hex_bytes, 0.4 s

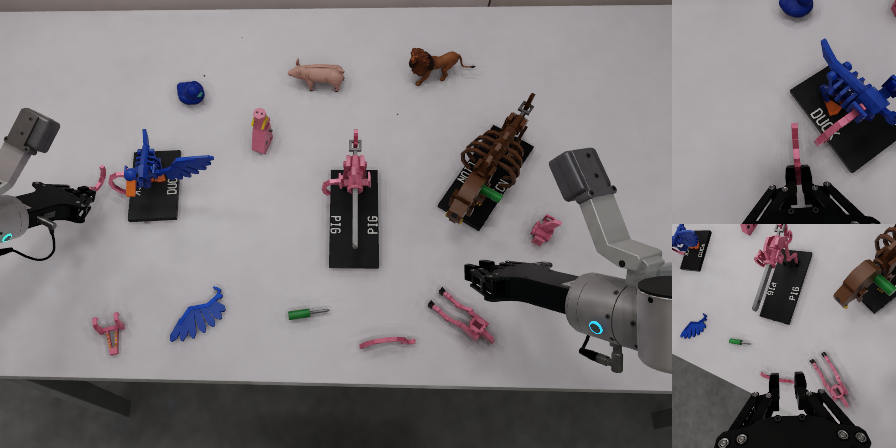R 155 643 230, -50 73 46, 86 38 34, 15. L -379 805 410, 30 75 59, 89 0 -46, 5. Camera 848, -1 91 41, 100 1 0

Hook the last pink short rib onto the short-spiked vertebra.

800800800800800800CC88118077F2805808803FFF
